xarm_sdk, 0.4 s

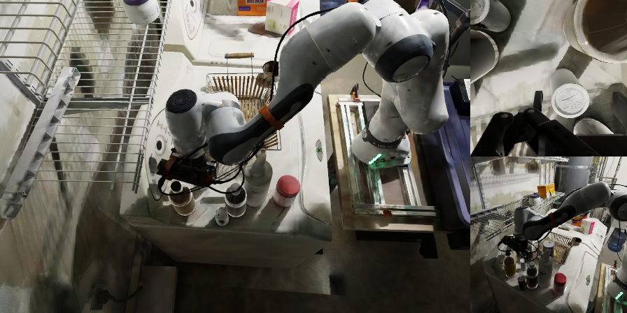R 635 214 98, 1 9 -100, 97 -25 -1, 74. Camera 497 575 965, 2 -45 -89, -100 -3 -1
arm.set_servo_cartesian([634.8, 214.4, 98.3, -179.4, -5.1, 75.6])
arm.set_gripper_position(717)

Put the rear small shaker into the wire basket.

arm.set_servo_cartesian([631.0, 212.2, 70.6, -180.0, -5.3, 76.0])
arm.set_gripper_position(716)
